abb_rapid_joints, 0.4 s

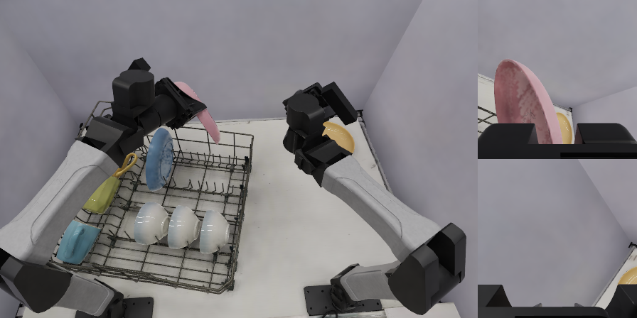R joints 27 79 70 1 53 48, 424 -216 340, 90 -44 -8, -37 -65 -66, 39. L joints -30 88 95 -27 1 -53, 387 42 359, 81 -47 -35, -6 -65 76, 8. Camera -105 -21 844, 57 -3 -82, -6 -100 0
T_ROB_R: MoveAbsJ [27.4,79.2,70.4,1.0,53.2,47.9], vmax, fine, tool0;
T_ROB_R: g_MoveTo 39.4;
T_ROB_L: MoveAbsJ [-29.7,88.1,95.4,-27.4,0.8,-53.3], vmax, fine, tool0;
T_ROB_L: g_MoveTo 8.0;

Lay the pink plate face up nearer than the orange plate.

T_ROB_R: MoveAbsJ [41.0,76.9,65.0,15.7,67.0,25.7], vmax, fine, tool0;
T_ROB_R: g_MoveTo 39.2;
T_ROB_L: MoveAbsJ [-33.1,93.6,108.0,-40.3,-13.2,-62.2], vmax, fine, tool0;
T_ROB_L: g_MoveTo 0.0;
